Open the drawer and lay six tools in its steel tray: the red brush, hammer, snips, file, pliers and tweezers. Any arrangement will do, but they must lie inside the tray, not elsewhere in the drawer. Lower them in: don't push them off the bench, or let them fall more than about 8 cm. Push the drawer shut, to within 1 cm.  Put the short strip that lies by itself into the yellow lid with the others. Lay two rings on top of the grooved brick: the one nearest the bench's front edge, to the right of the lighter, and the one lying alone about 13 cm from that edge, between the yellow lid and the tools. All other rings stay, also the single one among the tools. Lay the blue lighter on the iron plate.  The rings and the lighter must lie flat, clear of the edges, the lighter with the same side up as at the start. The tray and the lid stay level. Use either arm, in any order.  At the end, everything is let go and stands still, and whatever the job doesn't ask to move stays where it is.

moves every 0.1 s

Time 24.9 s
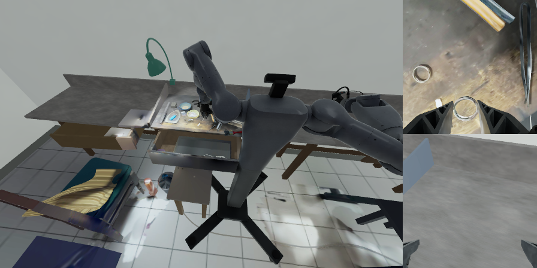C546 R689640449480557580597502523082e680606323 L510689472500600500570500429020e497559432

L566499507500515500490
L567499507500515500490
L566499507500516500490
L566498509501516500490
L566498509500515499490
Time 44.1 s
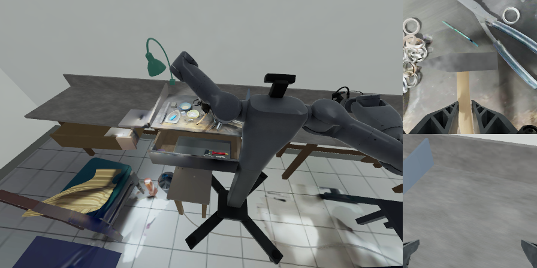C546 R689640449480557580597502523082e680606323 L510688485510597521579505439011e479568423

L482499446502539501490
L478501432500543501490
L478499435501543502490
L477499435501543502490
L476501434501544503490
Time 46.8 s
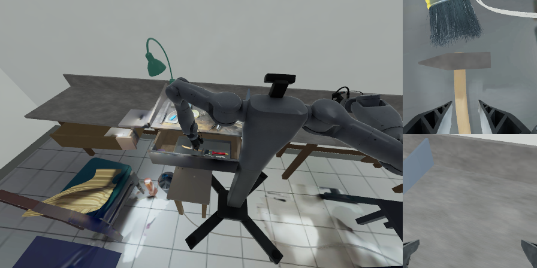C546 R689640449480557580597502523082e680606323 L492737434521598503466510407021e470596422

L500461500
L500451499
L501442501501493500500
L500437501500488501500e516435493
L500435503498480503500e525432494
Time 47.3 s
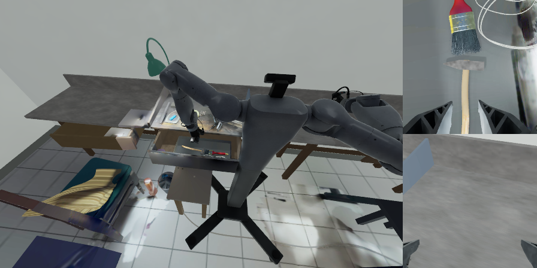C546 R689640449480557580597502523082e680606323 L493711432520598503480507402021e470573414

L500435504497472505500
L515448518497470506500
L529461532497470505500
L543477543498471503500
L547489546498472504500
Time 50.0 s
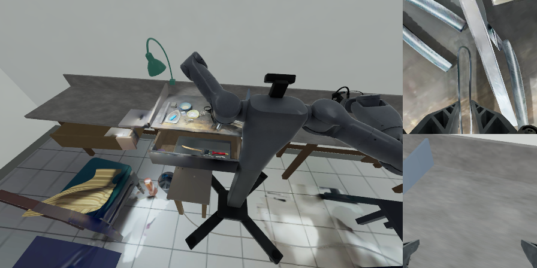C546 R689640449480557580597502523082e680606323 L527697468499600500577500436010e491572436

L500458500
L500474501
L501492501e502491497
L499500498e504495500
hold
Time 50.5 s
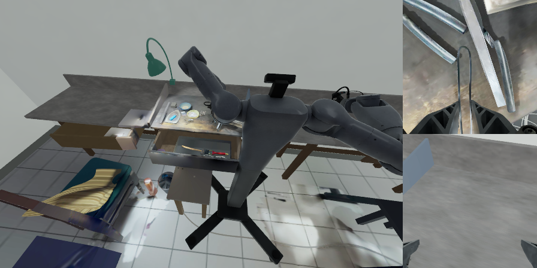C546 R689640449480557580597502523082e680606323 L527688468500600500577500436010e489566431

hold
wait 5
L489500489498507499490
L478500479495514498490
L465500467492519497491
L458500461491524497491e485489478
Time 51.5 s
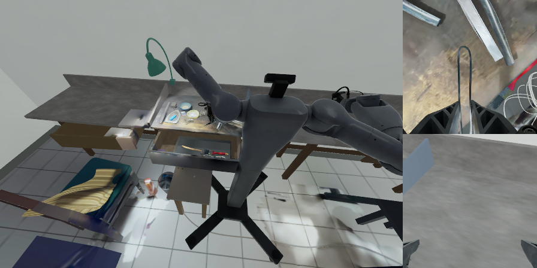C546 R689640449480557580597502523082e680606323 L517689458502600492557492419010e483565425

L454500457490526496490e492484480
L451499456490527497491
L451499457491526497490
L451499456490527497490
L453505456490527498490
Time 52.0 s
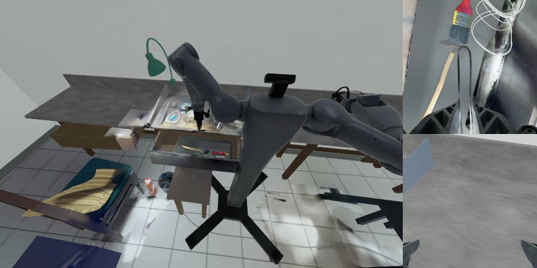C546 R689640449480557580597502523082e680606323 L492689436500596473507473404010e481560418

L454510456490527498490
L466528459493516498490
L476544464497505500490
L488556470
L495561475
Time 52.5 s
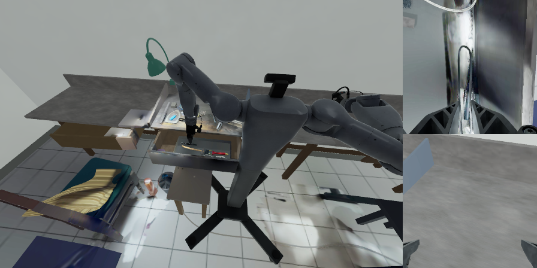C546 R689640449480557580597502523082e680606323 L479708419494594467486467407010e477571422

L499562478e489556515
L498561478e494556513
L497551481
L498542484
L498531492
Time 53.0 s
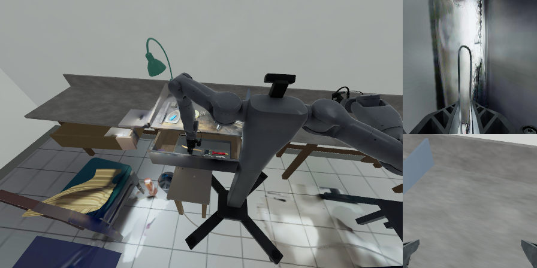C546 R689640449480557580597502523082e680606323 L478733411495594466487466407010e474594427

L498523496
L499513500500500500514
L500504500500500500512
L500501501500500500509
Le504500504
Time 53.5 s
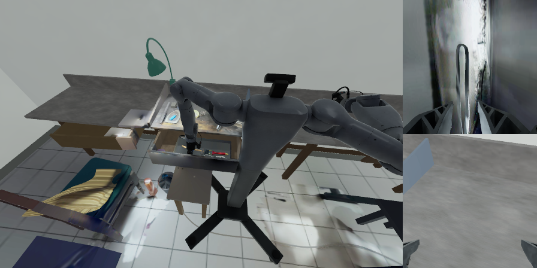C546 R689640449480557580597502523082e680606323 L478738410495594466487466407021e475599428

Le504500504
L498500501
L499500502
L499501502
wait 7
L501488502
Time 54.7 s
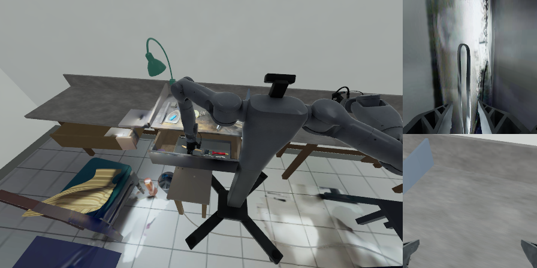C546 R689640449480557580597502523082e680606323 L478737411495594466487466407021e476597429

L501476503
L501462509
L502453515
L503445521503497500500
L503440522505494500500
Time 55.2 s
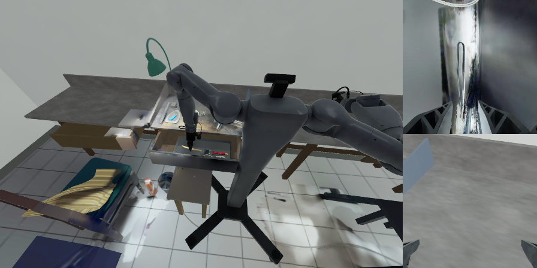C546 R689640449480557580597502523082e680606323 L479715416496594467490467406021e475579424

L504439525507491501500
L504440527508490501500e515443478
L508453540508490501511
L512465551508489502511
L517481559509489502506
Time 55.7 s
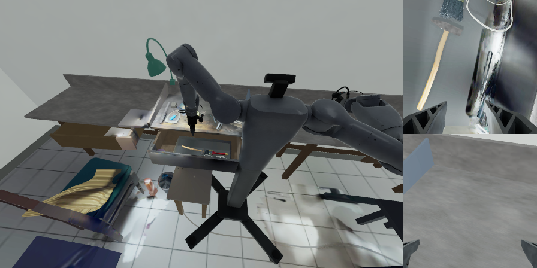C546 R689640449480557580597502523082e680606323 L484692436500598479510479403031e480559417

L518491562509490501500
L520497561508490501500
L520499560507489501500
L521499560507490500500
L519499560508490501500
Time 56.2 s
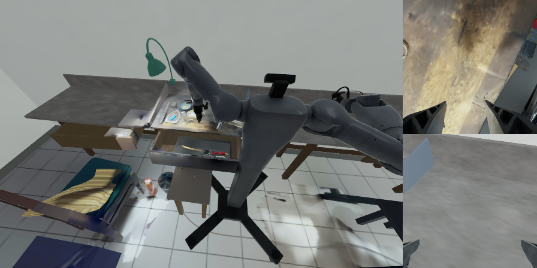C546 R689640449480557580597502523082e680606323 L494690468501600494530494405032e483565425

L517505555507491501500
L516512549505493501500e522518529
L509519528502496501500e518518524
L503523511
L500515501
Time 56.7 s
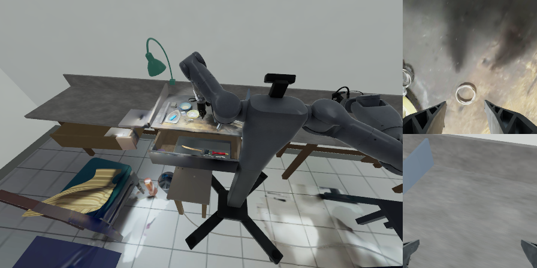C546 R689640449480557580597502523082e680606323 L499697484500600500538500407032e490573435

L500505500
hold
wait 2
L501509500
L501518501
L501517499
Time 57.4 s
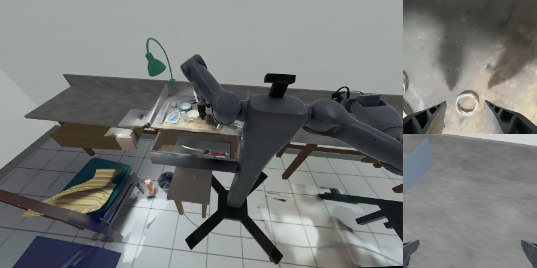C546 R689640449480557580597502523082e680606323 L500702485500600500538500407032e491576437

L500512499
L500506500500500500468
L500502500500500500468
L500501499500500500480
L500501500500500500480
L500489500500500500480
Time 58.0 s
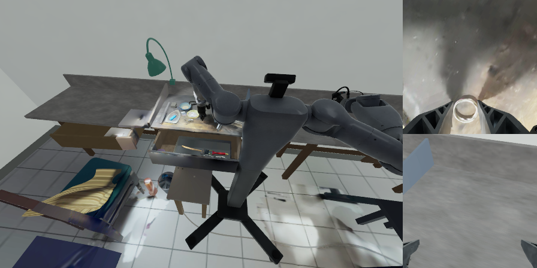C546 R689640449480557580597502523082e680606323 L500703485500600500538500407020e491577437

L500478499
L499467499
L498462499
L499476500
L499492500
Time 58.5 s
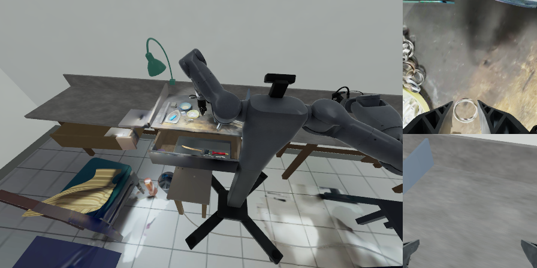C546 R689640449480557580597502523082e680606323 L500690486500600501538501407020e490569433

L498500496
L498500497
L498500498
L498501498
L498501498
L498500498
L498500498
L498501498
L498501498
L498500498
L498500498
L513500497499494500490
L528499497499488500490
L548498498500484500490
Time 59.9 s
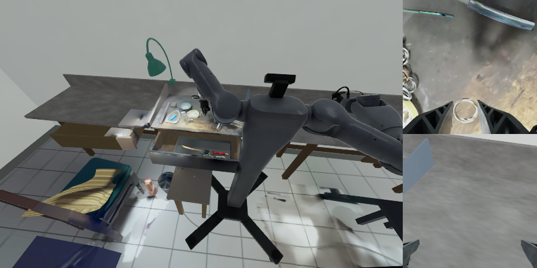C546 R689640449480557580597502523082e680606323 L508690485500600500550500413020e492569434

L558498497500480500490
L564498496499479499490
L565498496499479500490
L565498496499479500490e541495517
L565498496499479500490e551491516
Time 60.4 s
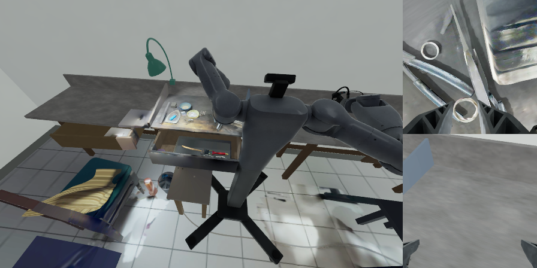C546 R689640449480557580597502523082e680606323 L540688484501600499582499443020e503570441

L559499499500480502490
L558500499501481501490
L539510499500490501490
L521518500
L506518500
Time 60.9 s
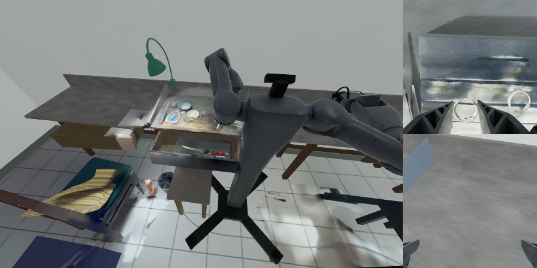C546 R689640449480557580597502523082e680606323 L560692484500600500592500462020e521571446

L503514499
L500507499500500500514
L500502499500500500512
L500500499500500500509
Le495502500
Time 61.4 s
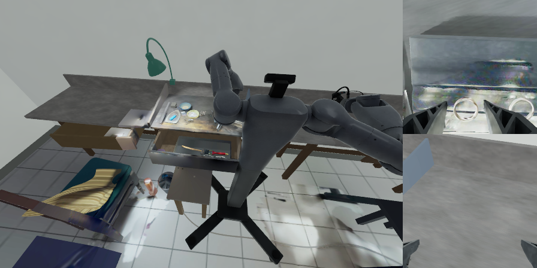C546 R689640449480557580597502523082e680606323 L561695484500600500592500462031e522574447

Le495502500
hold
L499501498
L498501499
L499500499
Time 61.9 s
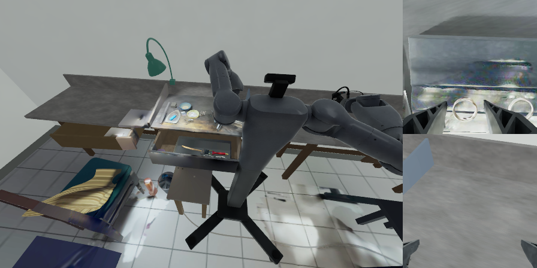C546 R689640449480557580597502523082e680606323 L561695484500600500592500461031e521574447

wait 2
L499488500501497500500
L498477501502494499500
L479480516505486499500
L460489528507479500500
L446498535507474500500e463507495
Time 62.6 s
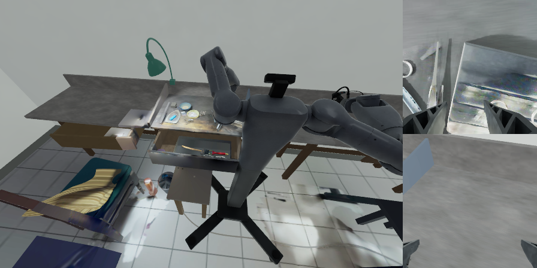C546 R689640449480557580597502523082e680606323 L551688491499600507599502484031e514570444

L444502538508472499500e460515496
L446507536508472498500
L450510533507474499500
L465516522503485500500
L479521511501496501500e486527502
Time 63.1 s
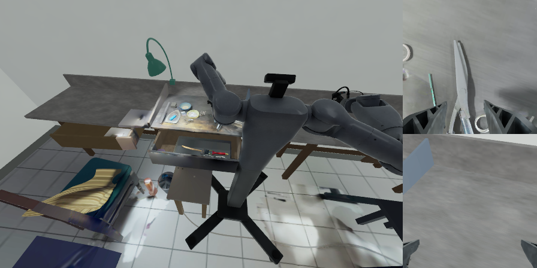C546 R689640449480557580597502523082e680606323 L529693506496598517598500522031e502577443

L492514503e488520501
L499506499
hold
hold
hold
L500511501
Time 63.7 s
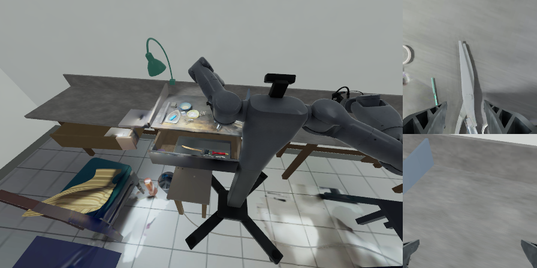C546 R689640449480557580597502523082e680606323 L527696507496598517597500522031e500582444

L500522501
L500522499
L500516500e498516502
L501508501500501500469e495512500
L500504499499500499469
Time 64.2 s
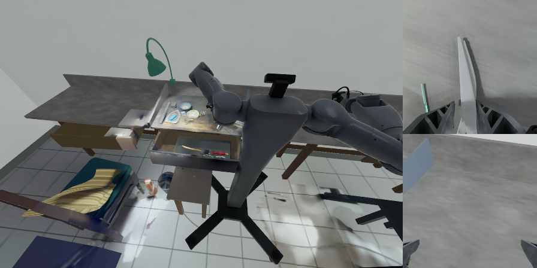C546 R689640449480557580597502523082e680606323 L528703507496598517598501521018e500588445

L500501500499500499483
L500500500500499500483
L500488500500499500483
L500476500
L500463502
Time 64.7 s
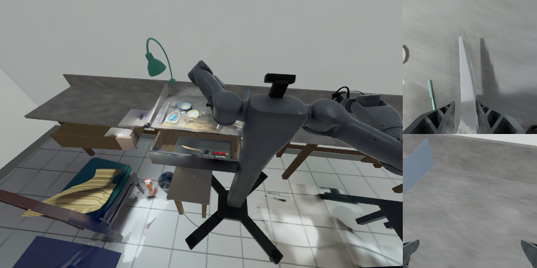C546 R689640449480557580597502523082e680606323 L527698506495599516597501522017e499585444

L500457501
L501471502e488490491
L502489502e492500496
hold
hold
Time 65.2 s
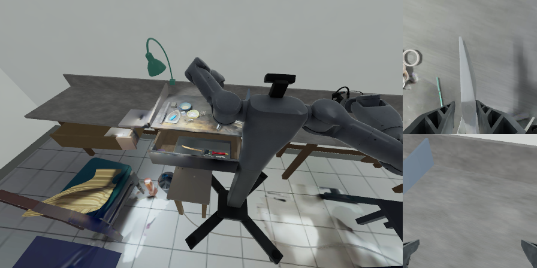C546 R689640449480557580597502523082e680606323 L528688507496599517597500523017e494581440

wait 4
L492500487500511500490
L484500475500521500490
L474500459500529499490
L470500450500536499490
L468500444499538499490
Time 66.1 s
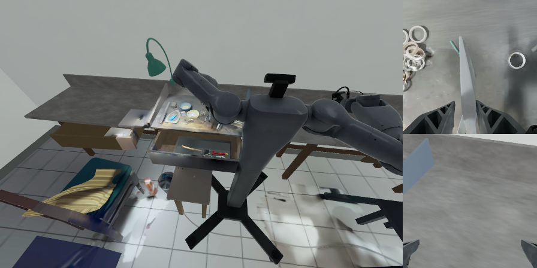C546 R689640449480557580597502523082e680606323 L517689490504598518596502471017e478579427

L469500444499539499490
L468500443499540499490
L465500438498544499490e469498442
L462500432498549499490e478486443
L459500425498553500490e492466452
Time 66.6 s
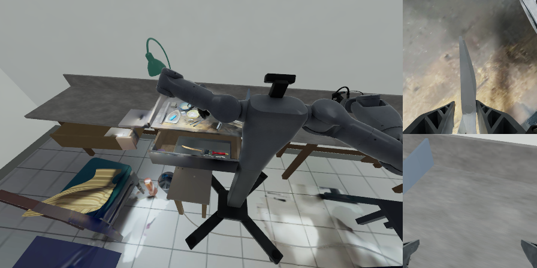C546 R689640449480557580597502523082e680606323 L503689468514598513558502419017e465578406

L457500420497555500490e506451465
L453499418497555502490e516444476
L450503424497549503490e518454485
L456508434497543502490
L471529455498525501490
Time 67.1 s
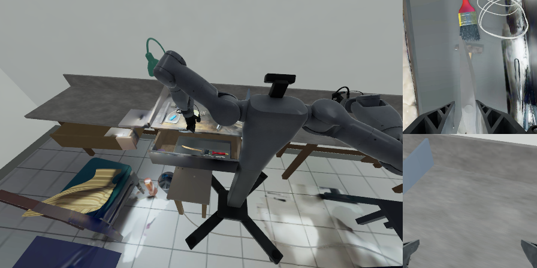C546 R689640449480557580597502523082e680606323 L484692435517598497476501403017e468563397

L481547470499509501490
L492559482
L497563491
L502564497
L502563498
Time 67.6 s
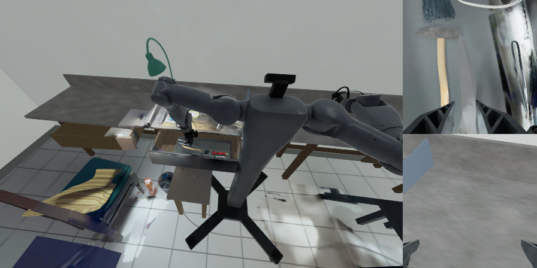C546 R689640449480557580597502523082e680606323 L480722429516599495469500405017e459589396

L503553498
L503543500500497499490
L502530501
L502522501
L500511501500499500514
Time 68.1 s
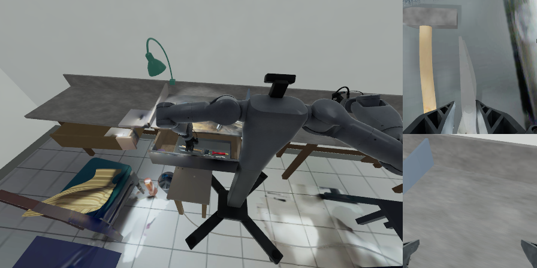C546 R689640449480557580597502523082e680606323 L481739429516599496471501404018e458612387

L500503499499500500512
L499500499499500500509
hold
L499501498
hold
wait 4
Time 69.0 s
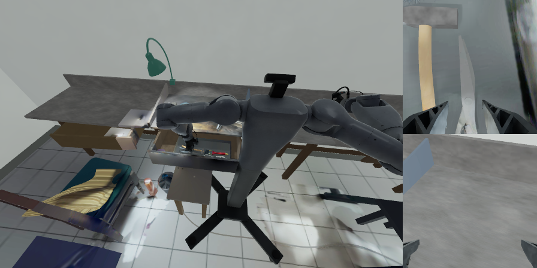C546 R689640449480557580597502523082e680606323 L481740429516599495471500404028e459612388

hold
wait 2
L500487500
L500474500
L497456502
L497445501
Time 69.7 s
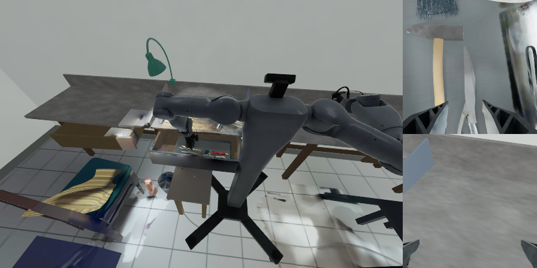C546 R689640449480557580597502523082e680606323 L482727430518598496473501404028e459598392

L495437499499494503500
L495433496498485504500
L500434504498478505500
L508436511499473505500
L527455525499472505491
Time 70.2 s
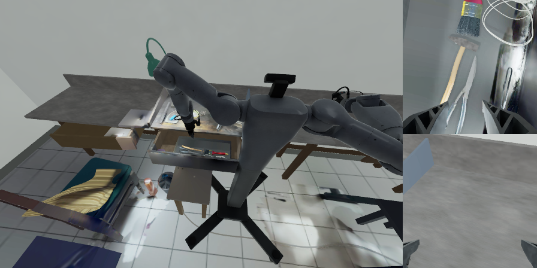C546 R689640449480557580597502523082e680606323 L485696432513599498513496401026e467565400

L541473537499471505491
L556487544500472502495e488527509
L558494545500473502500e483548516
L557498542499472502500
L557499543499471501500
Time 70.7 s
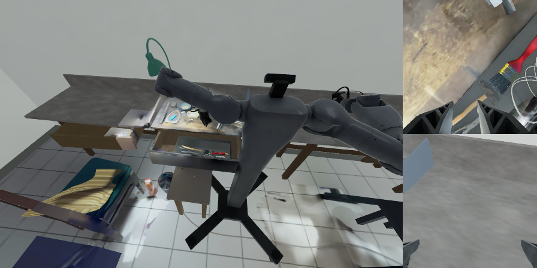C546 R689640449480557580597502523082e680606323 L509690453507600502561497421020e465577406

L558499544498467502500e540496570
L562500546497466504500e564476583
L565503548497464506500e578476584
L570505551496463507500e587484578
L558514539497473506500e575497562
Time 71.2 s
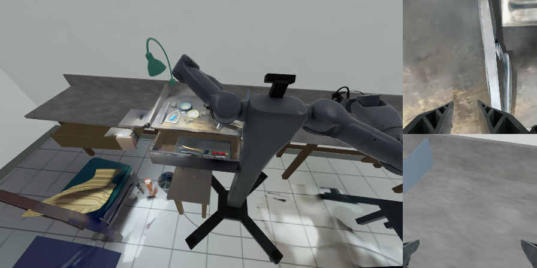C546 R689640449480557580597502523082e680606323 L530690471503600501591498459020e482574430

L546522528498485504500e558508545
L522516510499498502500
L503506500
hold
hold
L502510499
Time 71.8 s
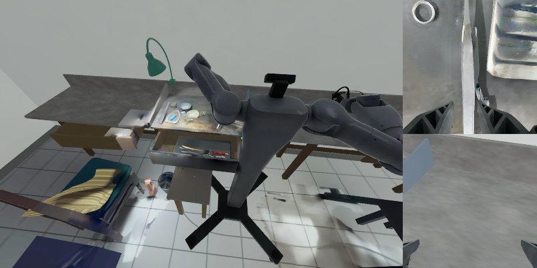C546 R689640449480557580597502523082e680606323 L538695476500600500594500466020e495576440

L502519499
L501518498
L501513498
L502506499500500500480
L502502499500500500480e508496503
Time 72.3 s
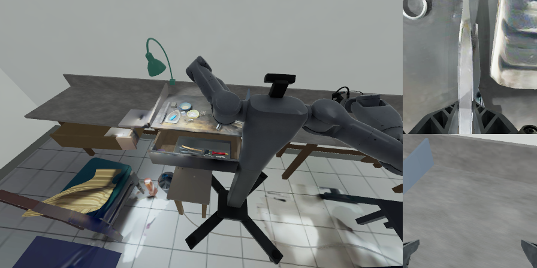C546 R689640449480557580597502523082e680606323 L538701476500600500594500467011e497579442

L501501500500500500490e508495502
L501501500500501501489
L501488500500501500489
L501476500
L501464501
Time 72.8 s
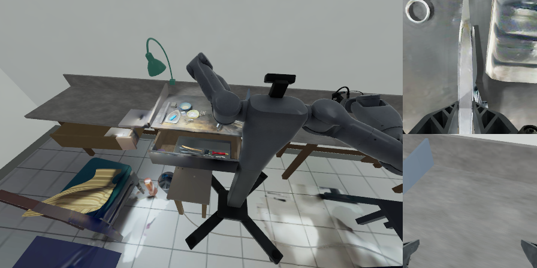C546 R689640449480557580597502523082e680606323 L539695476500600500594500466011e498575441

L500458501
L500473501
L500491501
L499500498
L499501498
L499501498
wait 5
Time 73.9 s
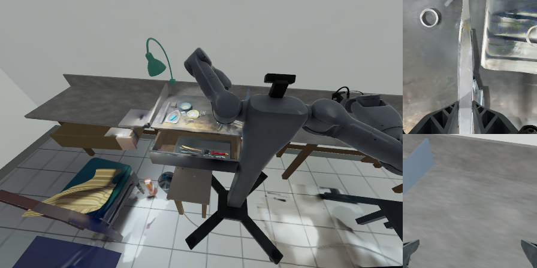C546 R689640449480557580597502523082e680606323 L539686476500600500594500466011e494569436

hold
L487500490499507500490
L474500481498515499490
L461501469496522497490
L453501462495527497490
L449501458494528496490e463497461
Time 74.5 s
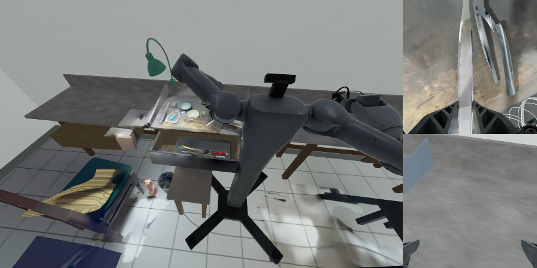C546 R689640449480557580597502523082e680606323 L521687463501600495575495434011e479572425

L448501457495529496490e477484463
L441500455495532497490
L440500453494533497490
L439500453494533498490
L442499455494530499490e507473481
